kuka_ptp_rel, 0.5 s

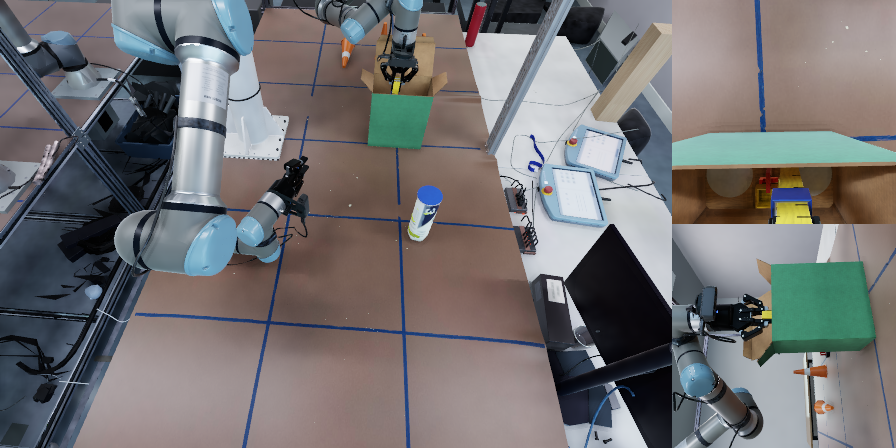R joints 8 -101 88 56 72 95, 265 -352 208, 39 92 0, 0 0 -100, 35. L joints -44 -153 -82 -72 -120 36, 562 21 247, -1 0 -100, -100 5 1, 23. Camera 421 -1128 995, -4 57 -82, 100 7 0

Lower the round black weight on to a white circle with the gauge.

L: PTP_REL {A1 1.02, A2 0.98, A3 0.37, A4 -1.84, A5 0.61, A6 -0.93}
L: GRIP(0.2)
